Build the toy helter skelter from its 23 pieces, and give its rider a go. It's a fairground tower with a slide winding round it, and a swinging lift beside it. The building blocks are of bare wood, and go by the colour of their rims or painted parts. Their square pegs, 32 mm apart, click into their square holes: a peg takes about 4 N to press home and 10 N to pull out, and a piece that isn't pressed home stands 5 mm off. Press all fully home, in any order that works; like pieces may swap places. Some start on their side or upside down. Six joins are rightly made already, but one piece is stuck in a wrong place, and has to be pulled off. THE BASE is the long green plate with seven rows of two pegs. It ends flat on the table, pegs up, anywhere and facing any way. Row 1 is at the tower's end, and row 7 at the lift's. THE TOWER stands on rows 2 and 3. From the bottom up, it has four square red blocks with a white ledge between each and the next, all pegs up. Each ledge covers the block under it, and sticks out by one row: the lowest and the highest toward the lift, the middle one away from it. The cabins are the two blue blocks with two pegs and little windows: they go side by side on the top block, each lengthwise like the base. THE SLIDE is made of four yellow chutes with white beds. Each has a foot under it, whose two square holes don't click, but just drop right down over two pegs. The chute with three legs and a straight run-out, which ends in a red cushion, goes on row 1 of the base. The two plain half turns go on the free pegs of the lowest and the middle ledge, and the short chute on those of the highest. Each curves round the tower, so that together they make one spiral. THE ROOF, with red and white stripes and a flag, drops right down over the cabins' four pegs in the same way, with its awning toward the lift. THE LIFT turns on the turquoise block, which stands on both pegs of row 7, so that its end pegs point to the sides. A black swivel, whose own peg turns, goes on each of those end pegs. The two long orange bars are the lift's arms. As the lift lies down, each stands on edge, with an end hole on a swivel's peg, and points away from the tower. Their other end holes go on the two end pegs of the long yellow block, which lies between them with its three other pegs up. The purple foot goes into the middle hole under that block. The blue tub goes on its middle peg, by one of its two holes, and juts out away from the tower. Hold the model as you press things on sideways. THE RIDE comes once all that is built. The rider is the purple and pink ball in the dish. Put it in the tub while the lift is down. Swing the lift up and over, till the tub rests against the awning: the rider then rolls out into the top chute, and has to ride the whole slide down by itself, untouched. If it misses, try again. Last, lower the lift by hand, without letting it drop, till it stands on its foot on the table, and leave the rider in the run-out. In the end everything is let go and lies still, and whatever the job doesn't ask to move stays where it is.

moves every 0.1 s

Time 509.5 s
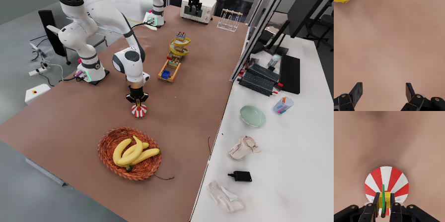C554 R468696404500600500599500516021e405550466 L571650646499600499438500579076e491543726

R506456514
R510443526500502500490
R511451532500504501490
R514461534500504501490
R516460534500503501490
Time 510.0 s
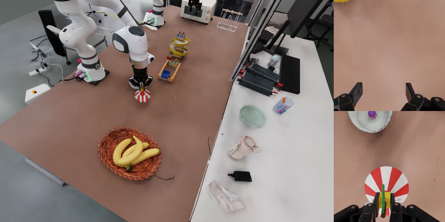C554 R474674417501600501599499512021e390544474 L571650646499600499438500579076e491543726

R515456533500503501490
R514456534499503501490
R516458534499504501490
R515458534500504501490
R515458533500503501490
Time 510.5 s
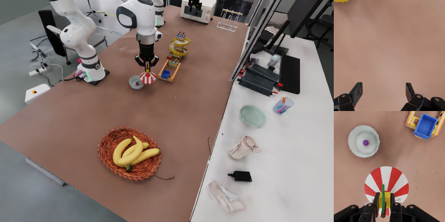C554 R482651435500600500600500506021e378543481 L571650646499600499438500579076e491543726

R516458535500503500490
R518463539500504500490
R519467541500504500490
R518479537500503501490
R516487532
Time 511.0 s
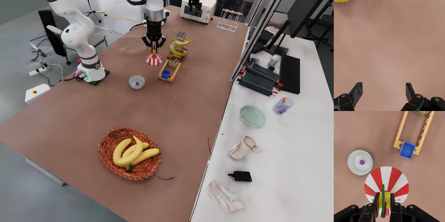C554 R492633457500600500600500501021e376543483 L571650646499600499438500579076e491543726

R515493528500502501490
R511495520
R510497522500502500490
R512499525500503500490
R517499534
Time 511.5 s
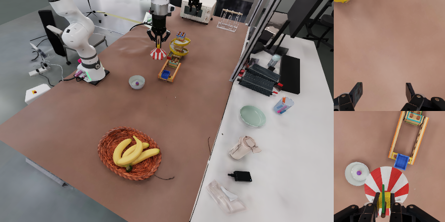C554 R497631468500600500600500497021e379543484 L571650646499600499438500579076e491543726

R513499524
R511500519501502500490
R513500524501503500490
R517500535500503500490
R512500524
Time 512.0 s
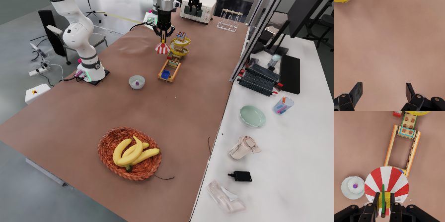C554 R504631485500600501600500494021e386543485 L571650646499600499438500579076e491543726

R511499518
R513499522500502501490
R517500535500503501490
R512501524
R511499519
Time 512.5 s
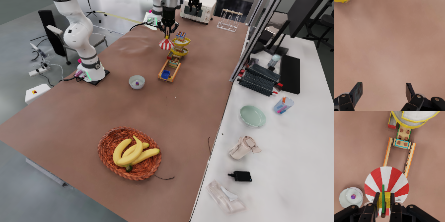C554 R510631498500600501600500491021e393544487 L571650646499600499438500579076e491543726

R512498523499502500490
R517500535
R512501522
R512500518500502500490
R513498523500503500490
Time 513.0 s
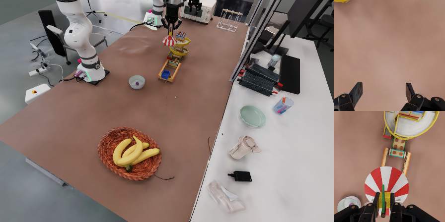C554 R516631511500600501599500488021e400546488 L571650646499600499438500579076e491543726

R516499535499503500490
R511501523
R512500518
R513499523500502500490
R517499535500503501490
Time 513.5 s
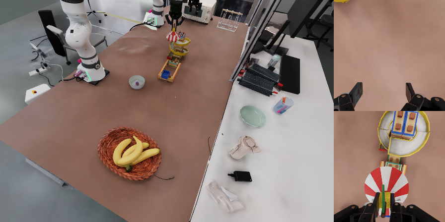C554 R522631526500600501599500485021e408550491 L571650646499600499438500579076e491543726

R511501521
R512499517
R513498522499502500490
R513499529499503500490
R514501528499503500490
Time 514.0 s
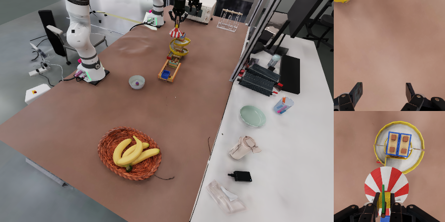C554 R528631539500600501598500481021e418555496 L571650646499600499438500579076e491543726

R516500525499503500490
R511499518
R509501519499502500490
R510499519500504500490
R513499525500504500490
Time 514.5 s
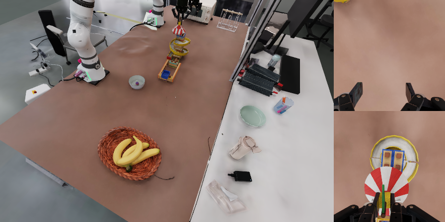C554 R534631550500600501597500477021e426562500 L571650646499600499438500579076e491543726

R512502524499503500490
R512502519499504500490
R509500517499504500490
R509501515499503500490
R507502512499503500490
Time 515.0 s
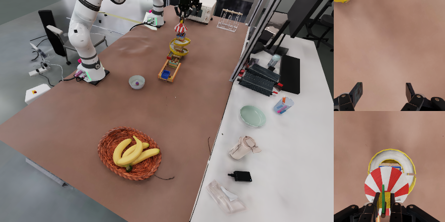C554 R538632560500600501596501471021e433571506 L571650646499600499438500579076e491543726

R504501506
R504502504
R503503504499502499490
R504505506
R502503504
